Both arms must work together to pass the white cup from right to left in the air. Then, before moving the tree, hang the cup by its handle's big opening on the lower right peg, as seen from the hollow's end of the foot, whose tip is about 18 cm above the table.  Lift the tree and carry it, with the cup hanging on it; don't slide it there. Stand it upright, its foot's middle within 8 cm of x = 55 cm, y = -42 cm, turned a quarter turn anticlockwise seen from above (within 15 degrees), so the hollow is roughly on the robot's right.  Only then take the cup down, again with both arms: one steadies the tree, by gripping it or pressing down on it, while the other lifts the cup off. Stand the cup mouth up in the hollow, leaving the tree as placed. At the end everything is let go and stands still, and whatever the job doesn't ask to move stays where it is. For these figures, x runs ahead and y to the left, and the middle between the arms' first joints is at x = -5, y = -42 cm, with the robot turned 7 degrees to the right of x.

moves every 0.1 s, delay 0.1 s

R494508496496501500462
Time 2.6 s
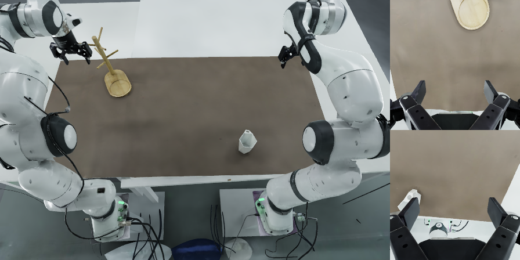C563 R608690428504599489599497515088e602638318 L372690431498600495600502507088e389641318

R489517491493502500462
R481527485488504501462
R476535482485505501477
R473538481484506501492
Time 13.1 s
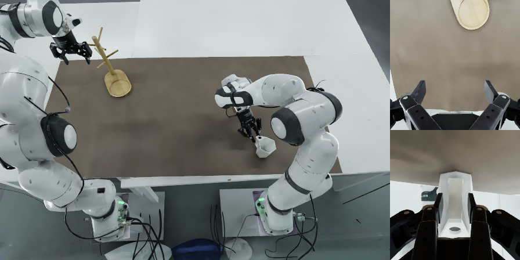C563 R581764373545553428585501553028e585649342 L372690431498600495600502507088e389641318

R500499500500500500481
R499500499500500500484
R499500499500500500484
R499500499500500500484
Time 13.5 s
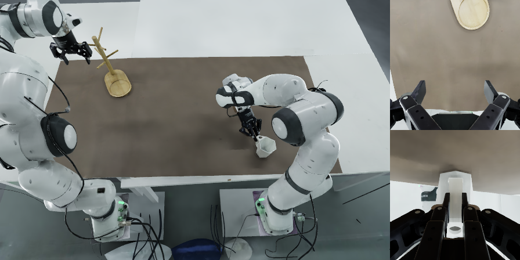C563 R581764373544554428585501553017e586648341 L372690431498600495600502507088e389641318

hold
hold
hold
hold
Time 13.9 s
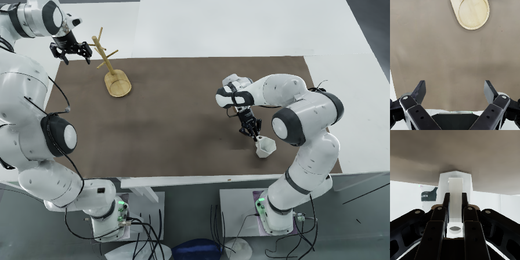C563 R581764373544554428585501553017e586648341 L372690431498600495600502507088e389641318

hold
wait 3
R499488500 L505502500499500498460
R499477501 L511505499499499497460
R490466506502504499490 L517507498498499494460
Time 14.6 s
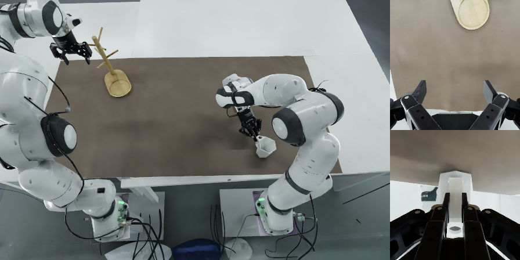C563 R581763373544554428585501553017e586648340 L373691431499600495600502507069e389641318

R482459511503508498490 L522510498498498493461
R475457516504511498490 L524510497497498492477
R465464522505516499490 L529512496497497491485
R458472525506518499490 L534513495496497490500
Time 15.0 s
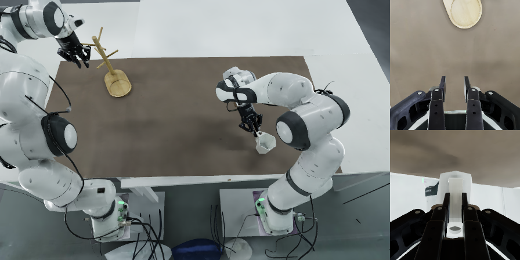C563 R577752377540558429588495546017e587646336 L378693431506600494600495507030e389641318

R459480525505518499490 L533513495496496490500
R458484526504519499490 L535514495496496490500
R456486528504520499490 L536514494496496489500
R458489527503518499490 L534513495496496490500
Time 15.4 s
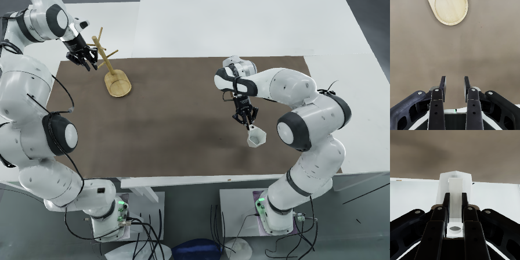C563 R566747383529566430595489530017e588645336 L387697431516598491598485509030e389641319

R458489530503519499490 L535514495496496489500
R456490531503519499490 L536514496496496489500
R458491530503518499490 L534513497497496490500
R457491532504518499490 L535514498497496490500
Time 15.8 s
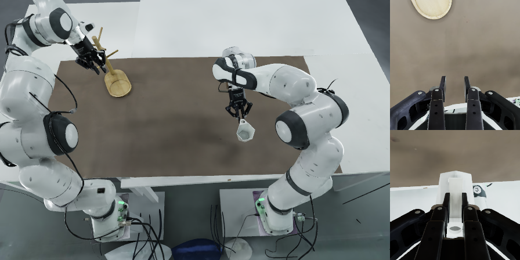C563 R556743389518571432598486511017e587646338 L396701429526596487596475512030e389642320

R455491533505519499490 L536514498497496489500
R456492531505517499490 L534513498497496490500
R455492532505517500490 L535514498497495490500
R453492533506518500490 L536514499497495489500
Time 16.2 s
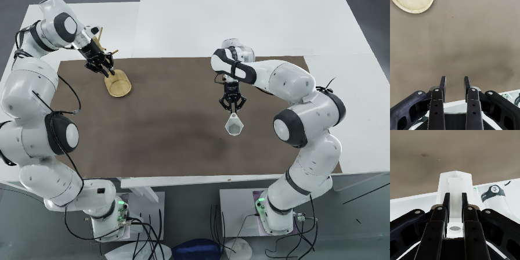C563 R546740396508576436598483493017e586647340 L405705429536592485593466515030e389642320

R455494531505517500490 L534513499497496490500
R455493532505517499490 L535514498497496490500
R453492533506518499490 L536514498497495489500
R456493532505517500490 L534513498497495490500
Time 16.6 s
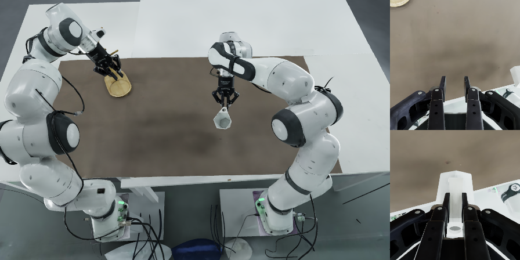C563 R535737403499582442595483475017e585648340 L414709429546587484588457518030e390642321

R454492533506517500490 L535513498497495490500
R453492533506518500490 L536513498496495489500
R456493531505516500490 L534512498496496490500
R455493532505516500490 L534513498496496490500
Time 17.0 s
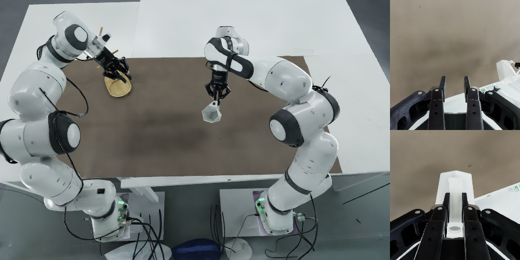C563 R526734410492586450590484459017e583649341 L422712428554582483584449521030e390642321

R453492533506517500490 L536514499497496489500
R455493532505516500490 L534512499497496490500
R454493532506517500490 L534513499497496490500
R452492533506518500490 L535513498497496489500
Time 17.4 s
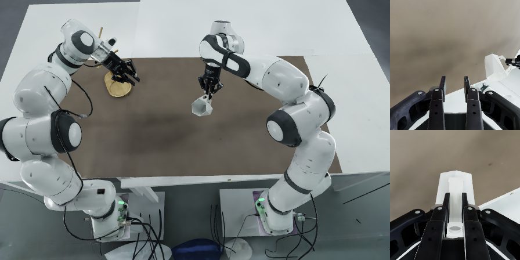C563 R514731418486591461580487442017e581650342 L433717428564575481577441526030e391643323

R455493531505516500490 L532512499498496490500
R454493531506516500490 L532513498498497489500
R453493533506517500490 L533513498498497489500
R456494531506516499490 L530512499499498490500
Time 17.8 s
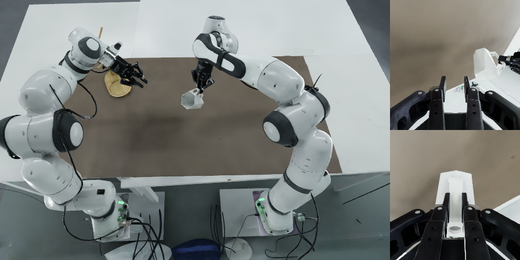C563 R503727425481594472568492427017e578652343 L442720427572567481569435531030e391643325

R459496529505514499490 L526511499499498492500
R464497527505512498490 L521508500500499493500
R470499525505510498490 L517505501500499494500
R475501523504508498490 L514504501501499495500
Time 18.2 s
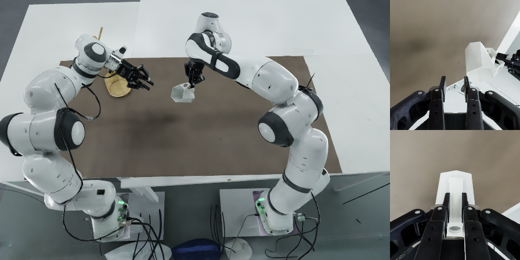C563 R494725430478595479558496419017e575653344 L447723427576562480565432533030e392644326

R478502520504506498490 L512503501501499495500
R483503517503505497490 L510503501501499496500
R484503516503504497490 L510503501501499496500
R485503515502503497490 L511503501501499496500
